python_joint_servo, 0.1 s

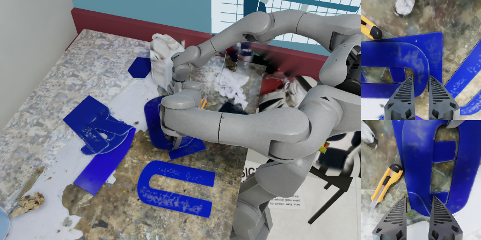R joints -5 -9 -123 -53 0 -1 55, 598 -103 19, 16 -13 -98, 65 76 0, 82. L joints 3 21 121 -93 -2 36 -55, 478 91 21, 11 13 -99, -77 64 0, 49. Camera -1 708 1210, 35 -49 -79, -81 -59 1
right.servo_j([-0.089, -0.164, -2.154, -0.925, 0.001, -0.023, 0.962])
right.gripper.move(0.082)
left.servo_j([0.044, 0.365, 2.120, -1.618, -0.036, 0.634, -0.969])
left.gripper.move(0.049)

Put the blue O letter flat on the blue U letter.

right.servo_j([-0.088, -0.166, -2.155, -0.928, 0.001, -0.024, 0.961])
right.gripper.move(0.075)
left.gripper.move(0.041)
